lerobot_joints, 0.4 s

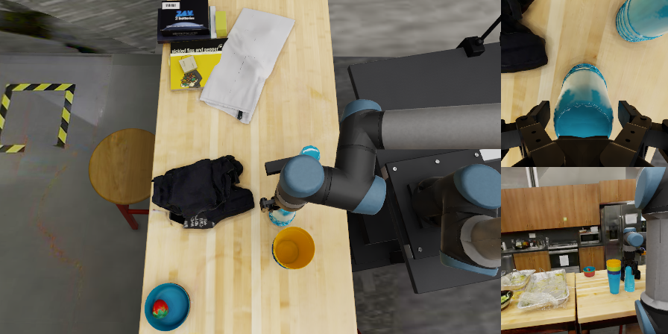R joints -203 -87 119 -122 -90 65, 469 -50 143, 0 0 -100, -100 -4 0, 74. Camera 591 101 1026, -5 -29 -96, -98 18 0
{"j1.pos": -202.7, "j2.pos": -87.5, "j3.pos": 119.2, "j4.pos": -121.9, "j5.pos": -89.8, "j6.pos": 65.0, "grip.pos": 87}

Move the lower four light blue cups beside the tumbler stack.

{"j1.pos": -202.8, "j2.pos": -88.7, "j3.pos": 117.6, "j4.pos": -119.1, "j5.pos": -89.8, "j6.pos": 65.0, "grip.pos": 99}
